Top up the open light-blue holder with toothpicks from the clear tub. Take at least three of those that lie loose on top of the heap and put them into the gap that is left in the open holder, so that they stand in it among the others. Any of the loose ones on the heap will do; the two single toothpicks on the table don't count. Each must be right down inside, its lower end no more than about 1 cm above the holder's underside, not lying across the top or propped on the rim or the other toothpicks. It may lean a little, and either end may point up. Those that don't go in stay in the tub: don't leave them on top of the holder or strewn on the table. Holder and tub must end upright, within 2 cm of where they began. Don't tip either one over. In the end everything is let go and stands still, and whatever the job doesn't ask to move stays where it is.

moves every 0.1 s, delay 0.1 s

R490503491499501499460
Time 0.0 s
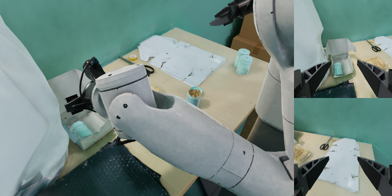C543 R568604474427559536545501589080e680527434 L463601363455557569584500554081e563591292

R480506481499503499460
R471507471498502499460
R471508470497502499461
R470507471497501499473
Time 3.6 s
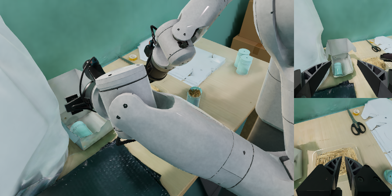C543 R502636413473586544588503547009e569550439 L463601363455557569584500554081e563591292

R498506497e489487494
R497504502501501500500
R498506500
R499506499500501499500
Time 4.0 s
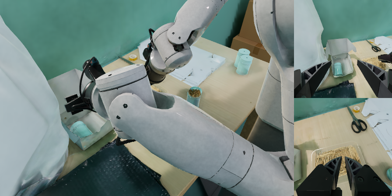C543 R501638413475586544589503546009e566548437 L463601363455557569584500554081e563591292

R499506498499501499500e493494495
R500504499e494493496
R498500502
hold
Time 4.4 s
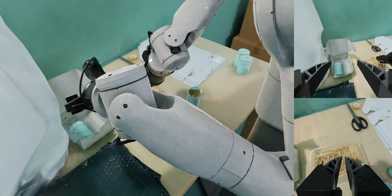C543 R501640412476587543590503544009e565547436 L463601363455557569584500554081e563591292

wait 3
R501502499
R503503498
R503504498
R504505497e496495497
R504505496e494493496
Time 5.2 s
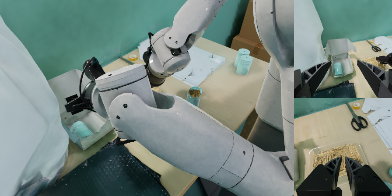C543 R501641412476587543590503544009e565547436 L463601363455557569584500554081e563591292

R503503497
R503504497
R503504497
R504505497
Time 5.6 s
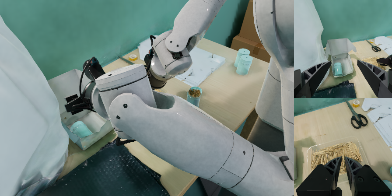C543 R502642411476587543590503544009e563546435 L463601363455557569584500554081e563591292

R503504497
R502505497e495496495
R501505498e495496494
R500504501
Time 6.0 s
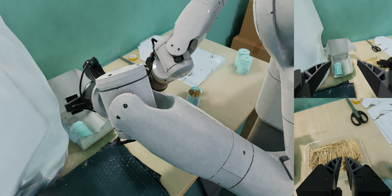C543 R503645410476587543589503545009e563546434 L463601363455557569584500554081e563591292

R500506501
R500507500
R500506500
R500505500
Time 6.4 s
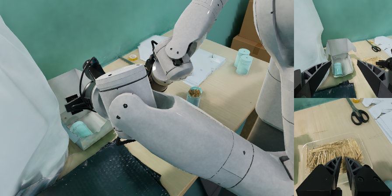C543 R503646410476587543590503544009e562547433 L463601363455557569584500554081e563591292

R500505499
R501506499
R501505499
R501504500
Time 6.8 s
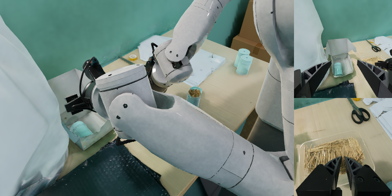C543 R503648410476587543590503544009e562548432 L463601363455557569584500554081e563591292

R500504500
R500505500e497500496
R500505499e497500496
R500500500
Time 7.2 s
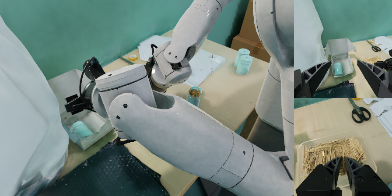C543 R502649410476587543590503544009e562548432 L463601363455557569584500554081e563591292

R500500500
hold
hold
R500502500
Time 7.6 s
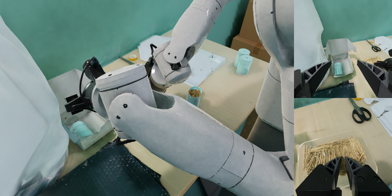C543 R502649410476587543590503544009e562548431 L463601363455557569584500554081e563591292

R500502500
R501502500500500500491
R501502499500500500491
R501502499
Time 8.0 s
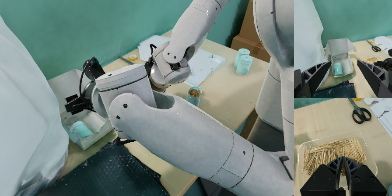C543 R502649410475587543590503544001e562548431 L463601363455557569584500554081e563591292

R502502499
R502502499
R502502499
R502496499
R502490499
R501476500
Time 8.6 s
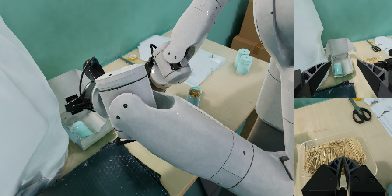C543 R502648410476587543589503545001e562546432 L463601363455557569584500554081e563591292

R501466501
R499477500
R499492500
hold
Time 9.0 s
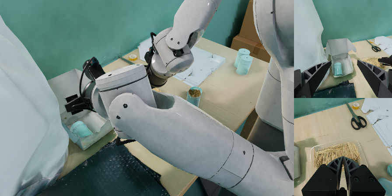C543 R502639410475587543589503545001e562541434 L463601363455557569584500554081e563591292

hold
R502495499496504502500
R502491499493507503500
R504486500489510505500
R507484500487512506500
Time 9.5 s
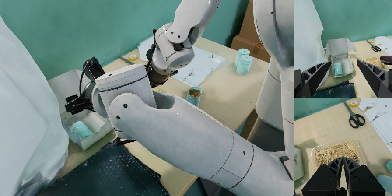C543 R503637410476589539592508538001e565541438 L463601363455557569584500554081e563591292

R512483501486513507500
R515484500486512507500
R519486500485512506500e540517528
R520487500485513506500e544522525
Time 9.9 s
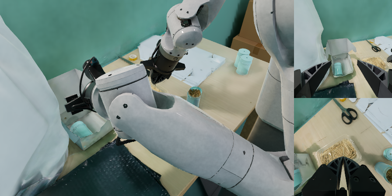C543 R508631410473593526595523519001e576542448 L463601363455557569584500554081e563591292

R523488500485514506500
R523487500486513506500
R524489501486512506500
R524489501486513506500e554525509
